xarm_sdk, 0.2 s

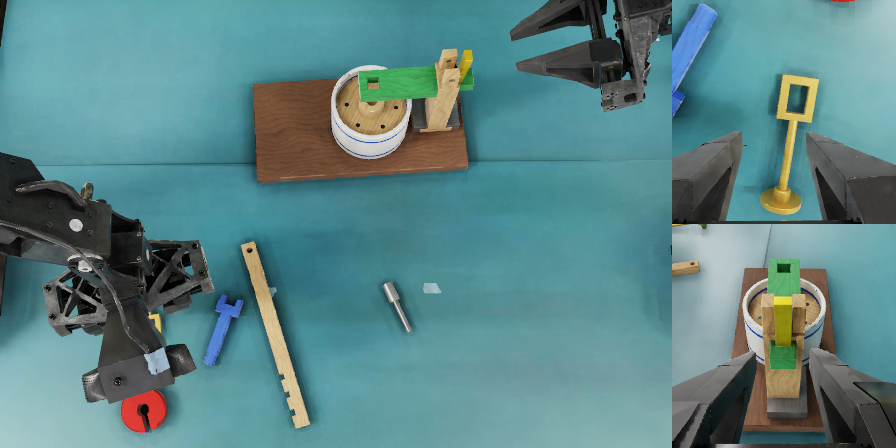R 210 -184 177, -9 94 -34, 100 9 0, 25. L -33 199 59, -14 0 -99, -30 95 4, 34. Camera -157 4 837, 27 0 -96, 0 -100 0
right.set_servo_cartesian([210.1, -183.8, 176.7, 179.7, -70.4, 95.5])
right.set_gripper_position(328)
left.set_servo_cartesian([-33.5, 198.6, 59.5, 177.5, -7.8, -162.0])
left.set_gripper_position(438)

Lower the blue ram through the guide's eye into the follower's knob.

right.set_servo_cartesian([210.2, -183.6, 176.8, 179.6, -70.4, 95.7])
right.set_gripper_position(341)
left.set_servo_cartesian([-26.8, 182.3, 66.4, 173.3, -7.3, -141.9])
left.set_gripper_position(426)
